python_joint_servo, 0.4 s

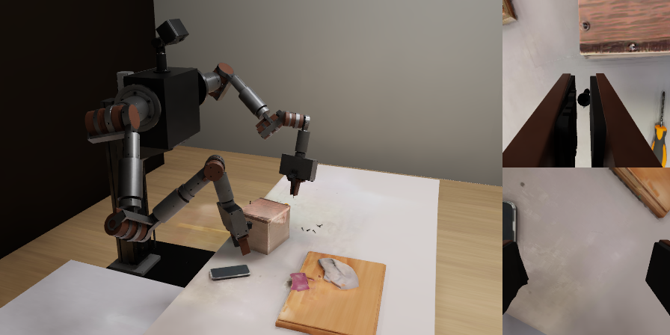R joints -78 53 103 -119 41 116 -20, 459 -438 183, 28 3 -96, 63 -76 16, 72. L joints -143 -97 143 -63 -49 89 42, 510 22 195, -7 -25 -97, -96 29 -1, 7. Camera 940 -1679 936, -32 88 -34, 94 34 0
right.servo_j([-1.367, 0.932, 1.795, -2.081, 0.720, 2.017, -0.342])
right.gripper.move(0.072)
left.servo_j([-2.503, -1.695, 2.491, -1.095, -0.847, 1.561, 0.738])
left.gripper.move(0.007)

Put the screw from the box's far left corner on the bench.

left.servo_j([-2.254, -1.514, 2.351, -1.214, -0.893, 1.322, 0.869])
left.gripper.move(0.000)
